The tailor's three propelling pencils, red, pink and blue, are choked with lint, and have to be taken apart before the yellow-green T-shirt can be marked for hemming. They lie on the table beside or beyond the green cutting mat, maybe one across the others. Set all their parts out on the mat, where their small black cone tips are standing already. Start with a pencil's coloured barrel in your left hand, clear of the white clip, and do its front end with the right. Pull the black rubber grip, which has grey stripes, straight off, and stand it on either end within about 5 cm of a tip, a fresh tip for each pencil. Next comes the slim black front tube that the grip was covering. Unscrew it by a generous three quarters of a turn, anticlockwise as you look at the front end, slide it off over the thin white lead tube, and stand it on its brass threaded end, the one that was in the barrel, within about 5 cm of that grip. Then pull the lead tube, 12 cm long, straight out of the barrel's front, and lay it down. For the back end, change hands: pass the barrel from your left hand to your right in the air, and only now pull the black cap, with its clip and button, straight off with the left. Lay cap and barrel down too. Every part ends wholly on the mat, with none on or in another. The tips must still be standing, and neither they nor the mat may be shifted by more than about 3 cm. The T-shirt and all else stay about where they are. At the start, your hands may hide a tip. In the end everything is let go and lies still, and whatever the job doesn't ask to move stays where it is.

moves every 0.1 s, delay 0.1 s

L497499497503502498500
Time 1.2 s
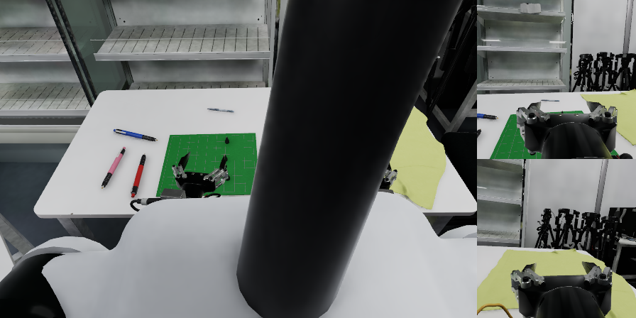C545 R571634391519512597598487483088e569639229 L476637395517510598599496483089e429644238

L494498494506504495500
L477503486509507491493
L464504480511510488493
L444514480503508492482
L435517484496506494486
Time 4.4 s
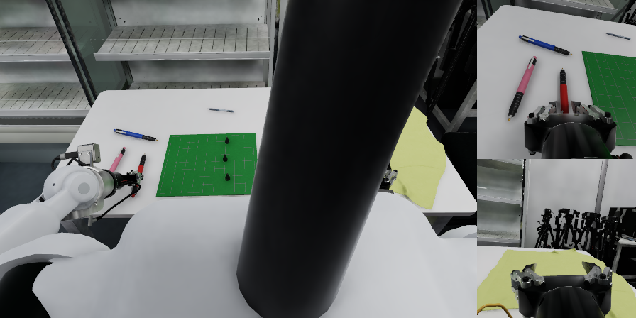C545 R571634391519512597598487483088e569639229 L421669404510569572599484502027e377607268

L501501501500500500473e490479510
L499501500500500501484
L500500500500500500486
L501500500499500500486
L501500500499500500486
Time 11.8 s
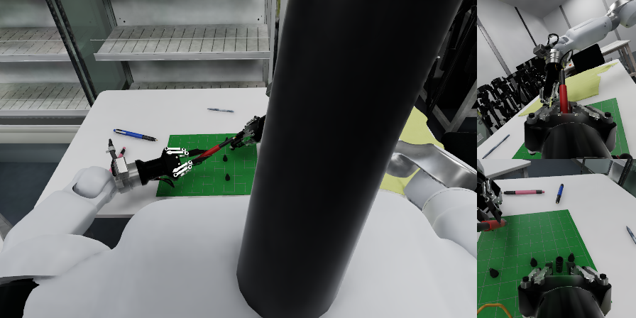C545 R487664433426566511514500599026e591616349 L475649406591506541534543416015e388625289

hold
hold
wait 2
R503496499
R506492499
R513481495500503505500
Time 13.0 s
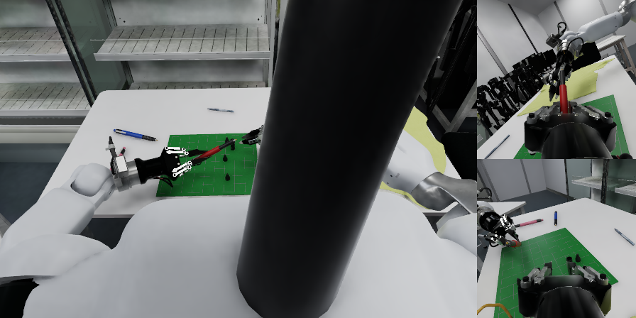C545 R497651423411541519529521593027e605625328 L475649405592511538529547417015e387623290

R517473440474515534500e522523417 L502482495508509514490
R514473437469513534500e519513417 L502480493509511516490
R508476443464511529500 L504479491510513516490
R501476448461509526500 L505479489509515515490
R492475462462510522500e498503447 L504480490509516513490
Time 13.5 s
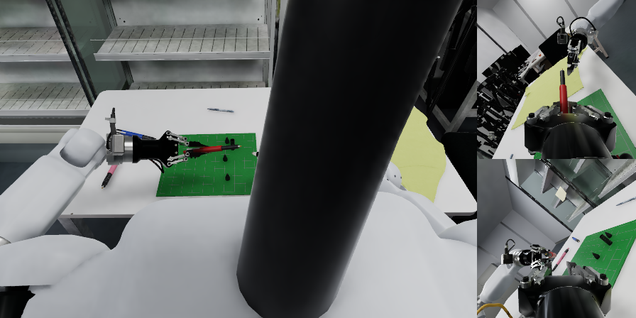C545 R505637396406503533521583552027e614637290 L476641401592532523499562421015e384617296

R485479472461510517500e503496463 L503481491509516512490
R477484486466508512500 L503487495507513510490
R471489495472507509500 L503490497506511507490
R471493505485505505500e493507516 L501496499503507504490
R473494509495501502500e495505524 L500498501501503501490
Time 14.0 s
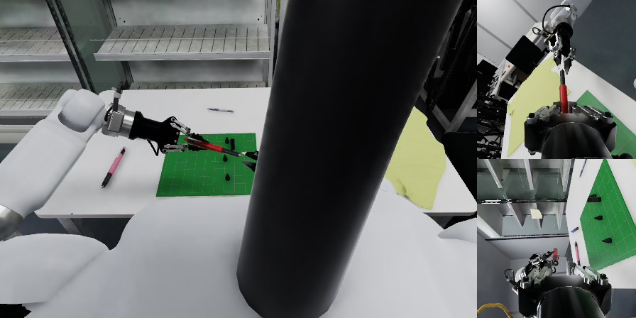C545 R496631389412506548502600492027e611640277 L477634397588546506469568433015e384612307

R483498509
R490500507 Le495491501
R496501504 Le495491501
R499500502e503498503 L499502500
Re504497502
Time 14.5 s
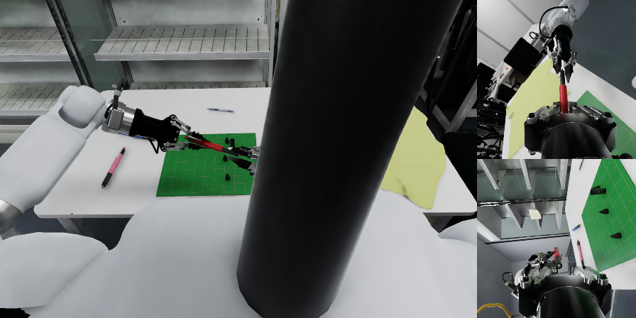C545 R489630391412506547501599489027e608642283 L477634397588547505468568434015e384610308

hold
hold
hold
hold
hold
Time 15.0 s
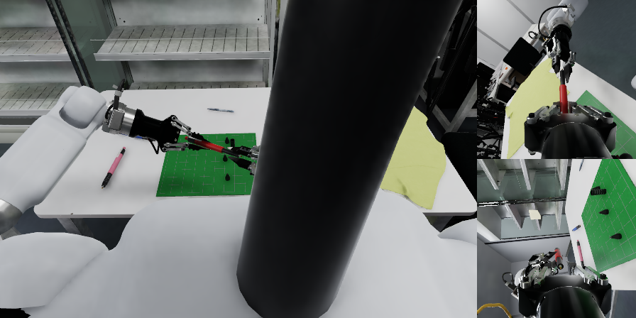C545 R489630391412506547501599489027e609641284 L477634397588547505468568434015e384610308

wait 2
R500500500501500501494
R499500500502499502494
R499503500501499501474
R499502500500499501477e503498503
R499500499500499500488e504497503
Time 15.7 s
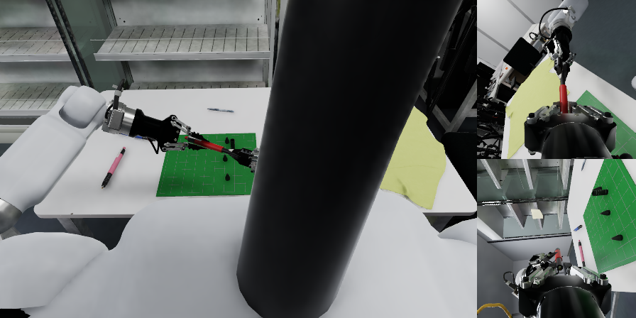C545 R489630392412504547500600491012e609641284 L477634397588547505468568434015e384610308

R499500499500500500490
R499499499500500500490
R499499499500500500490
R499499499508499496490
R499499500515499492490
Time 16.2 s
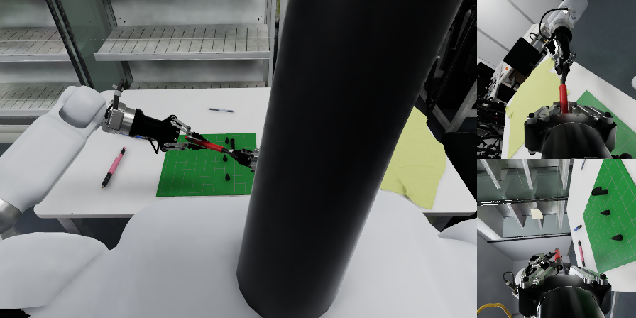C545 R489630392412504547501600493011e610640285 L477634397588547505468568434015e383610308

R499499499528498484490
R500499499540498477490e518486511 Le496493500
R500499499545497474490e520483513 Le496492500
R499499499547497473490
R499499499548497473490
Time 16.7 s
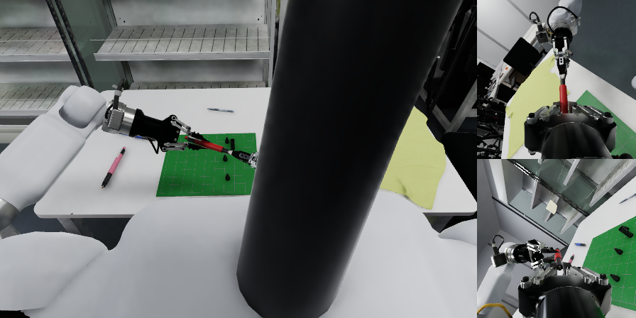C545 R489630391412505547533577555011e616636288 L477634397588547505468568434015e383609308

R500499499548497473490
R500499499548497473490
R500499499548497473490
R499499499548497473490e507491507
R500498499548498473490e505493506
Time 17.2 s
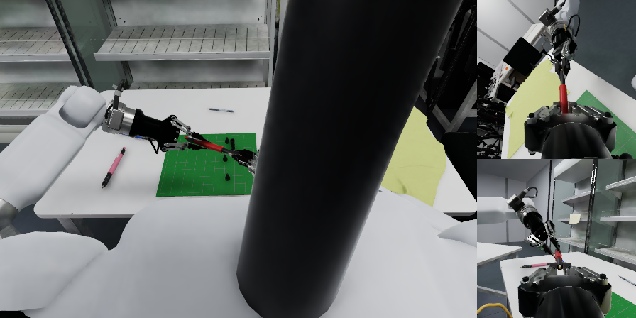C545 R489631391412505547546483587011e622628294 L477634397588547505468568434015e383608308

R500498499547498473490
R500498499548497472490
R500498499548497473490 Le497495500
R499498499548497473490 Le497494500
R499499498548497473490
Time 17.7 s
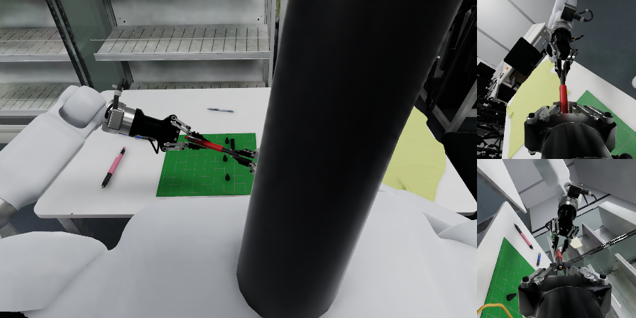C545 R489631391412504548513406532011e625624298 L477634398588547505468568434015e382607308

R500499499547497473490e503496503
R500499499547497473490e503495503
R500499499548498473490
R500499499548498473490
R500499498547497472490
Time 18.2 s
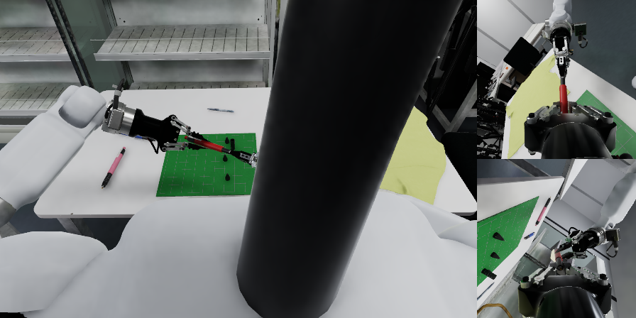C545 R490632391412503548467423445011e627621300 L477634398588547505468568434015e382607308

R500499499547497472490
R500498499548497473490
R500499499546497474490
R500500499544498475490
R500499499531499482490
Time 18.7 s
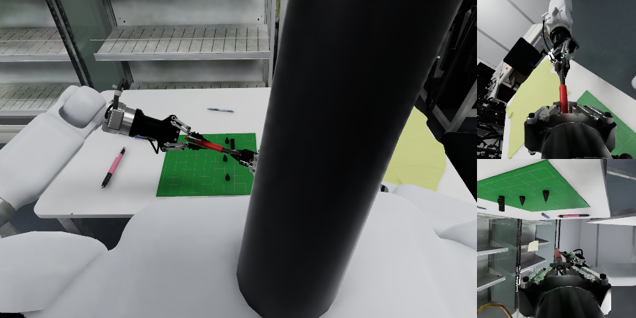C545 R490631391412503547454515412011e629616304 L477634397588546505468568434015e382607308

R500499499520499488490
R500499499510499494526
R500499499502500499526
R500500500500500500521
R501501500500500499506
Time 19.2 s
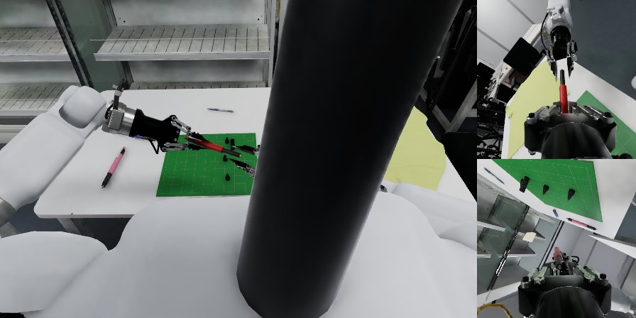C545 R490630391412503547459543419032e630614305 L477634397588547505468568434015e382607308

hold
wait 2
R501499501497496504500 L499501500496498497490
R501497501493491508500 L499502499492496493490
R503496505490489511500 L498507498487493489490
R502493506488488514500 L497510497484492487490
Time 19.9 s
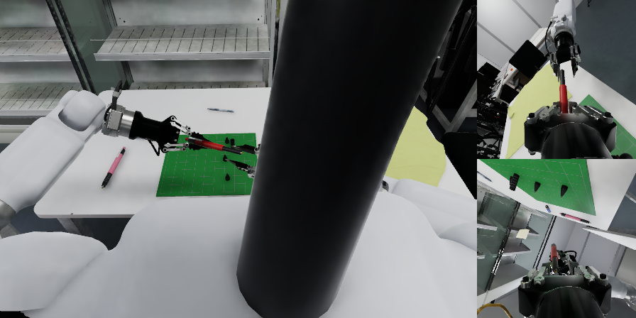C545 R490630390407499538464533413035e629615306 L478633397592540505475565428015e382608307

R503494507487491516500 L497511496483493486490
R504494507487493516500 L499510496483494484490
R502496505488496513500 L501510497485495485490
R502497506490499510500 L502511496488496488490
R500498502495499506500 L500506498494498493490
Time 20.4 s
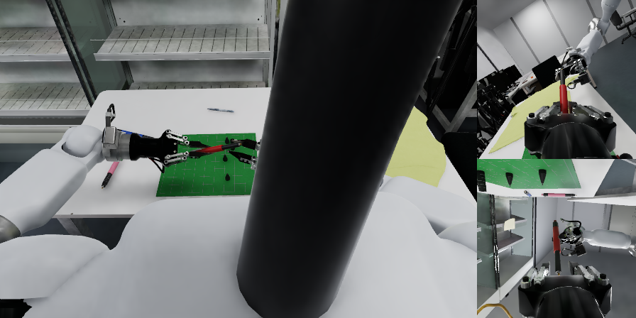C545 R490626392405482527472503404035e625619309 L478636395599515507499547412015e383613302

Re496506498 L499504499
hold
hold
hold
hold
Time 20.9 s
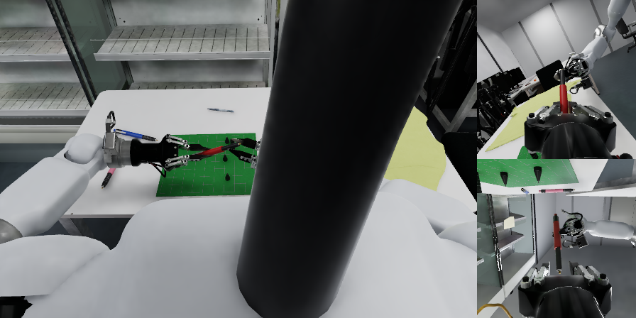C545 R490625392406480527473500404035e624621309 L478637395599511508502545410015e384614301

R500501500499500499486
R501500501499501498486
R501498501500501499469
R501498500500500499476
R501499500500500499487
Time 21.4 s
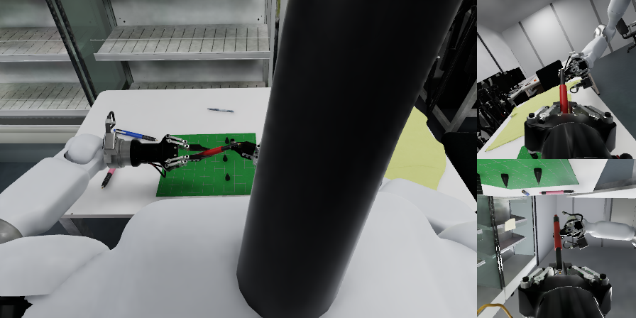C545 R490626392406481527472499404012e624620309 L478638394599511508502544410015e384614301

R501499501500500500491
R500499501500500500491
R500499501500500500491
R502498500 L499501501
R504497499
R512492496 L496503501
R518488494 L494504501
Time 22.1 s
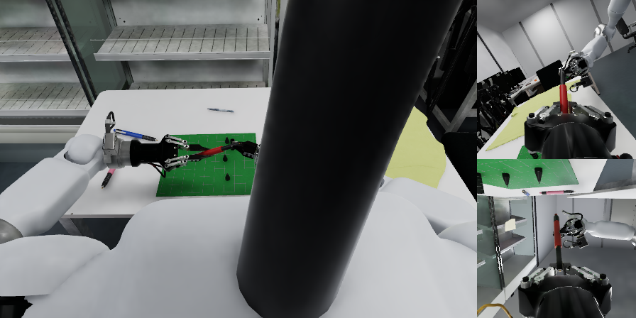C545 R492624392406482527472499404010e626619308 L478638395599511508502544410015e384615301

R522486493 L492506503e504506499
R522486493e513487484 L492506503e504507499
R519487494e510489485 L493506503
R516489494 L493505502
R509494496 L497503501
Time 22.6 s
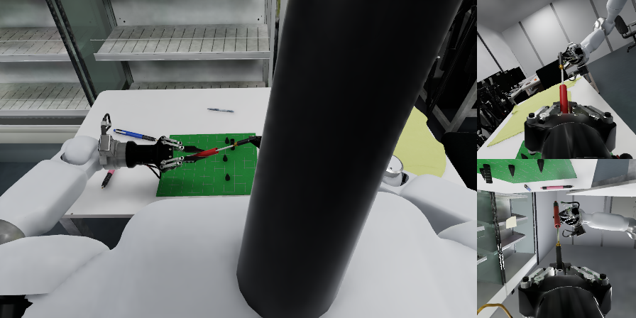C545 R502618389406482527472499404011e632612303 L474640396599511508502545410015e385616302

R503499498
hold
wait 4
R500506507499500495491
R501511514499500491490
R498521532499500481491
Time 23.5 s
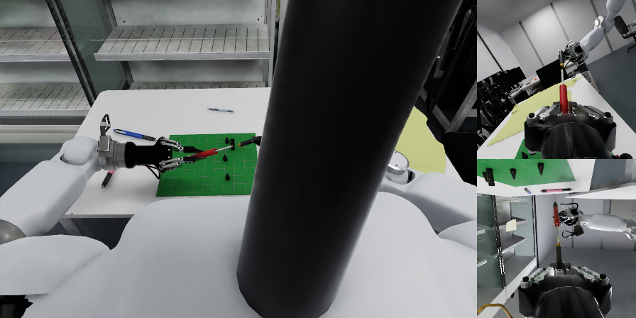C545 R503619390405486527473499404011e632610304 L474641396599511508502544410015e385616302

R494533544497499473491
R488532550496498471491
R484534550494497470490
R481532546493496470490
R482529543493496471490
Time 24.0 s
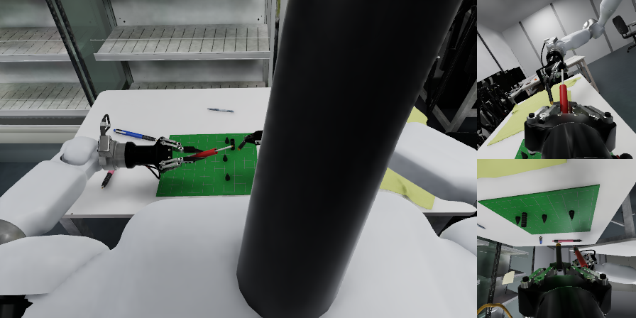C545 R497638410409537521479504402011e623609324 L474641396599511508502544410015e385616302

R483530536493495473490
R485531531492495475490
R491529522494497483490
R497527515497499490490
R502524507498500495490
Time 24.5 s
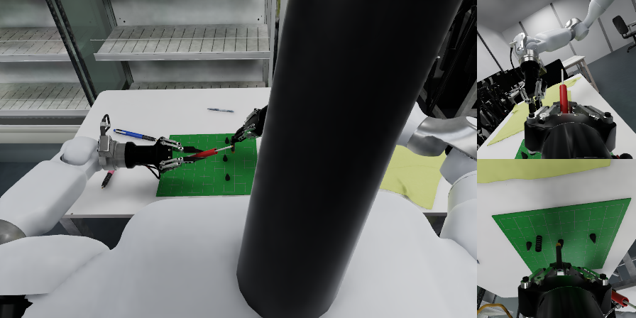C545 R489653423430571508488500401011e603600350 L474641396599511508502544410015e385616302

R500515503e497495504
R500509502e501493502
R502505503
R503504502501501499517
R503504502500501499517
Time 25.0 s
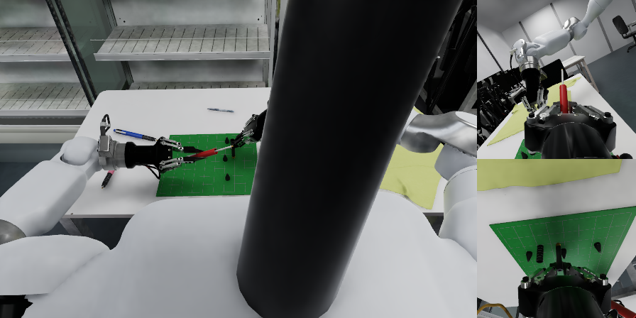C545 R489658424432573507489500401011e601599353 L474641396599511508502544410015e385616302

R503503501500501499514
R501501501500500499505
hold
hold
hold
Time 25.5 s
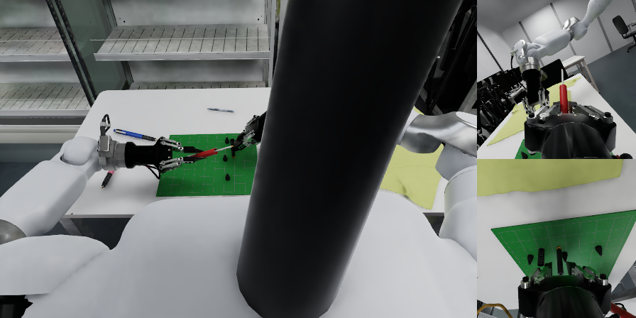C545 R490659424433573508488500401027e601599352 L474641396599511508502544410015e385616302

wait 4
R502496500
R505491499
R509482497497506505500
R512474495494511510500
R512476487485519519500 L499500500501499502490
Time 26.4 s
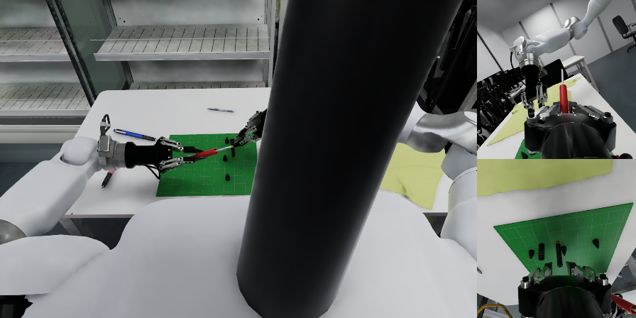C545 R492654424430571509483496402027e604599349 L474641396599511508502544410015e385616302

R508477480478525527500e533526457 L498500501502499503490
R507484475470525529500e529526455 L496499501503499505490
R504484472466523530500 L495499503505498507490
R502486473463520528500 L493496504507498508490
R502491472460516525500e514514467 L493496504507498509490e496496494
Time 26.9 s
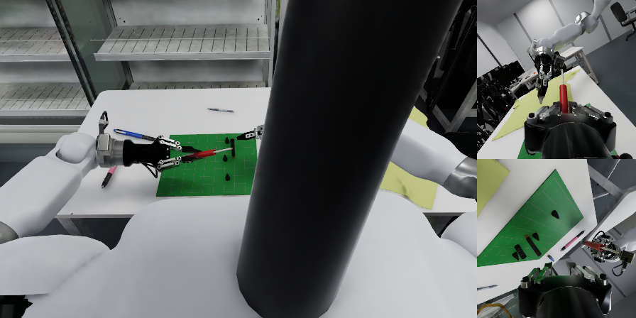C545 R495642414409538516462436433027e617611331 L472641397598519511500549413015e383614300

R499489476460513522500e514501478 L492496505507499509490e497497495
R500492478459511519500 L493495505507499508490
R498495479458509516500 L492497505507499509490
R497496481458507514500 L492496505507499510490
R496495484457507512500e510486497 L493496505507500510490
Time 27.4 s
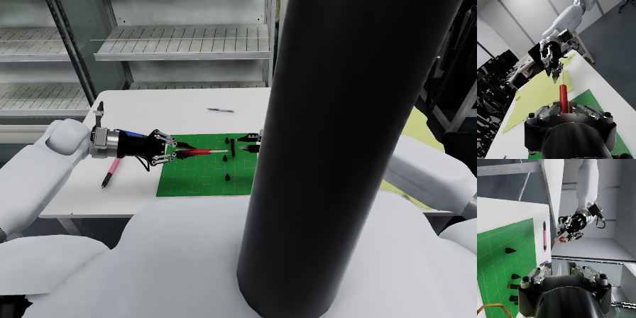C545 R494636403403517517485402508027e623614321 L468641399593534515492558419015e381611299

R495498485456506510500e510485499 L494495504507500510490
R494497487454506507500 L494495504507500511490
R492498488451507505500 L494495503507501511490e498497500
R491498490451508503500 L496495503507502511490e500498502
R490499491450509502500 L497496503507502511490
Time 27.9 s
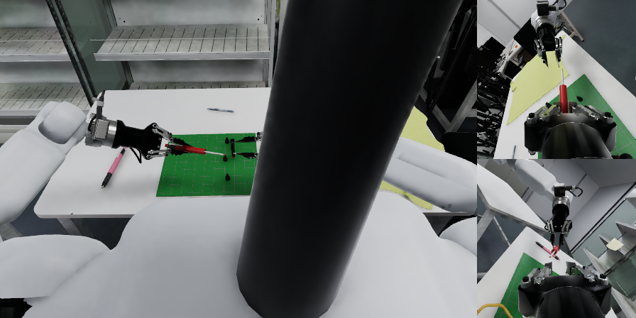C545 R491634397403519517503444582027e626609321 L464640401585550519479564426015e379607299

R488500494451511499500e495505504 L498496502507502511490
R486501496452512497500e489510509 L498497501506502511490
R480502497461511498500 L500498500505503509490
R478506501470510497500 L501498500504502507490
R476507502483506498500 L500499500502501504490
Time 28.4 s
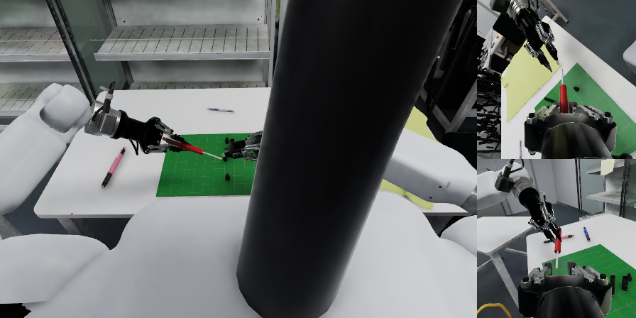C545 R484636396409538514524522595027e622611326 L463639402575563521464565433015e378605300

R476507504494502499500e486500518
R484508503e494492515
R491505502
R497502501
hold
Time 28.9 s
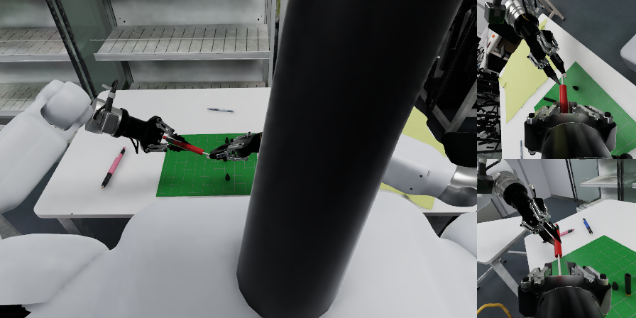C545 R475639397410541514528531591027e616612332 L463639401574564521462565434015e378604301

hold
hold
hold
R500502499500499501489
R501504499501499502489
R501504499500500501476
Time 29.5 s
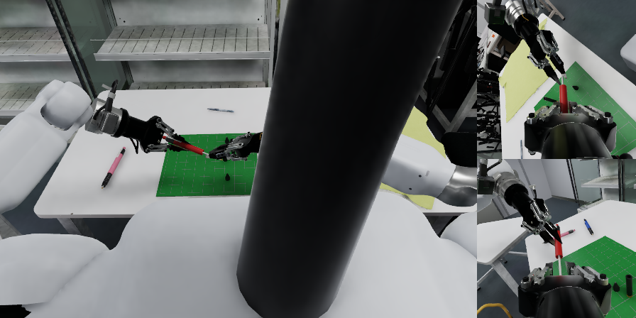C545 R475639397409539513526531591018e616612332 L463639401574564521462565434015e378604301

R501504498499500500482e503494501
R501502499500500500491e503493502
R501502499
R501501499
hold
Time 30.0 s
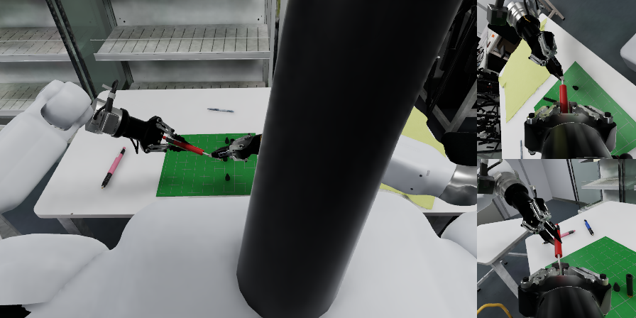C545 R475639397409539513527531591003e617611332 L463639401574564521462565434015e378604301

R502501499 L499499501
R503502498 L497499502
R507503497 L489497505
R511504496e510487497 L482497508
R512504495e511485497 L478496510
R511502496 L479494509e496490502
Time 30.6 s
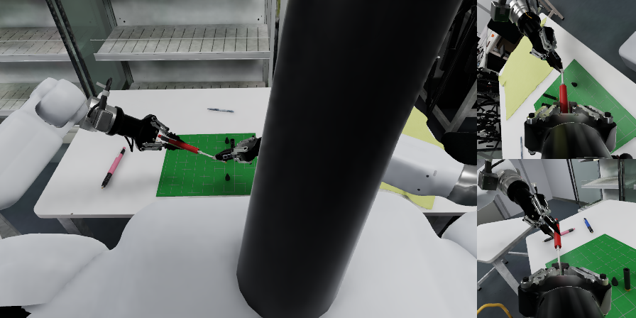C545 R478641396409539513527531591003e619609331 L458639403574564521462565434015e378603301

R509502496 L481495508e496489502
R508501496 L484497507
R505501497 L492500503
L497500501
hold
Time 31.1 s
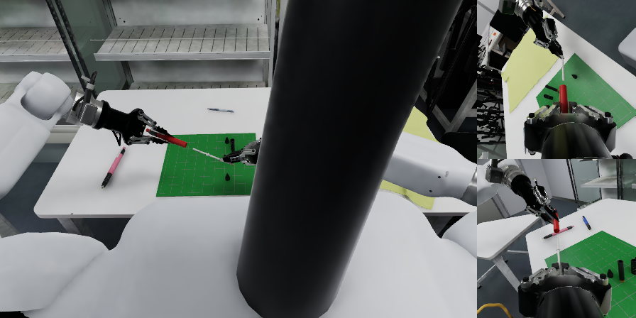C545 R482641394409539513527531591003e622606329 L451636406574564521462565434015e377601302

hold
R492510504504504496498
R484521509507509492498
R462528511508513487498
R447533517509517483498
R445531512508514485498
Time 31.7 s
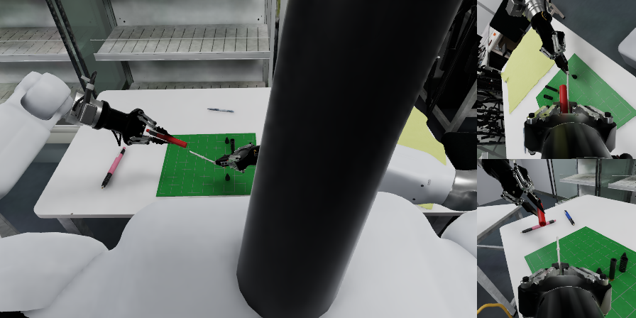C545 R473652401421551534547515587003e615611333 L451636406574564521462565434015e377600302

R456533509505511486498e443517533
R478531508502507491498e468500523
R491524503501502497498
R502519505
R499513501e500490508
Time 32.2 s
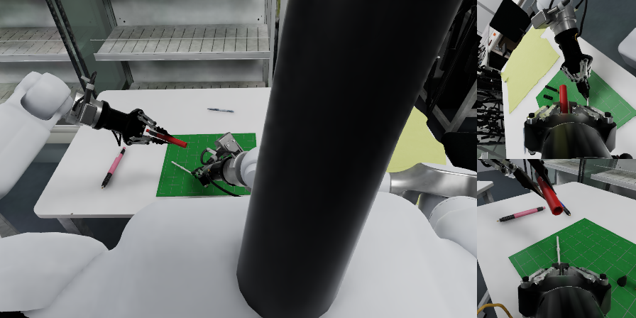C545 R459666404435559548559500580003e595619344 L451636406574564521462565434015e377600302

R498505500500500500516e501485511
R501500502501500499516
R502500502500500499512
R502501501
R502501501
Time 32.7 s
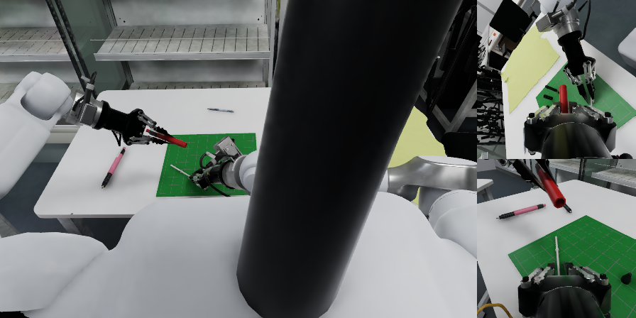C545 R458668404435559548559500581017e595616346 L451636406574564521462565434015e377600302

R501501501
hold
hold
hold
hold
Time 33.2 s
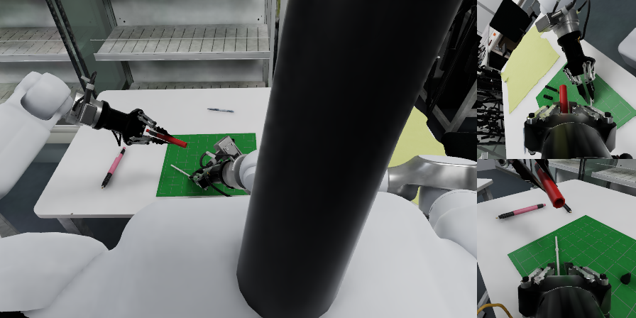C545 R458668404435559548559500581017e595616346 L451636406574564521462565434015e377600302

hold
hold
R504494497
R508487494
R514468493508490501505 L504509500502497498490
R517451493515481501505e539453500 L508518500504494496490
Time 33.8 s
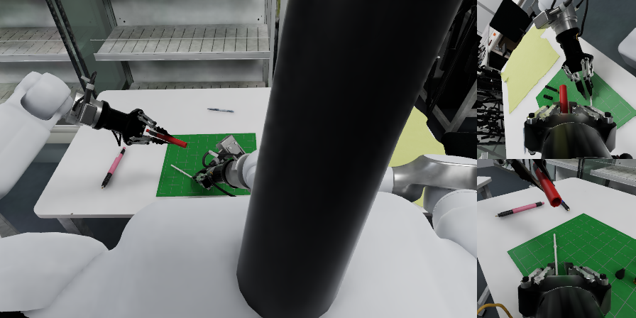C545 R461665403434559547557499582018e599613346 L452637406574563523464566434015e377601301

R522449498519474498514e541441500 L513534496506492493490
R518451497521468497511 L517541496508489490490
R503477506514479498509 L512533492504493493490
R486501513506492499500 L507517492500498497490
R478509504502496500500
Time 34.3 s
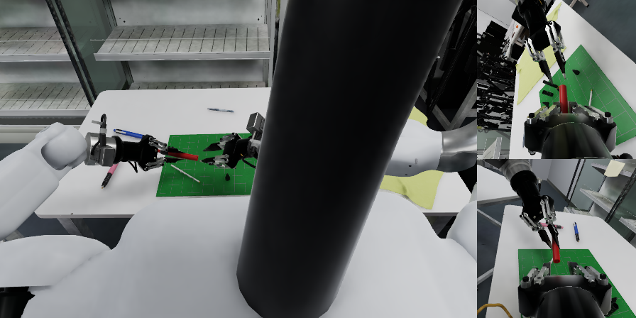C545 R468648404420550532521473594033e612593346 L457651406576552539480576437015e376604290

R485505504
R492503501
R495500498
R497498498
R497498498
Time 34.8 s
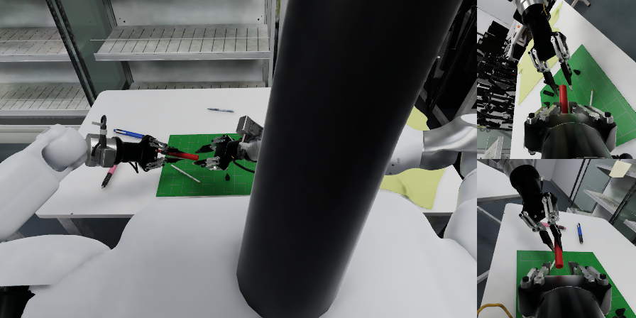C545 R463650405419550532520472594034e607594350 L457651406576551539481576438015e376604289

R497498498
R497497497
R497498497
R498498498
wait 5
R500500501500500500491
R500500501500499500491
R500500501500499500469
